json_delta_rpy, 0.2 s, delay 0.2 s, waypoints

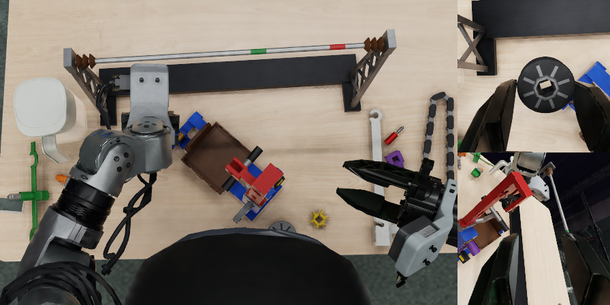R 187 -116 247, 35 91 -24, 67 -6 74, 33. L 299 137 70, 45 11 -89, 3 -99 -10, 45. Camera 109 20 821, 18 0 -98, 2 -100 0

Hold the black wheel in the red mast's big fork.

{"right": {"position": {"x": 4.0, "y": 12.1, "z": 36.9}, "rotation": {"roll": 17.8, "pitch": 5.9, "yaw": -7.3}}, "left": {"position": {"x": -10.9, "y": -4.8, "z": 42.4}, "rotation": {"roll": 9.2, "pitch": -19.4, "yaw": -3.4}, "grip": 0.00}}
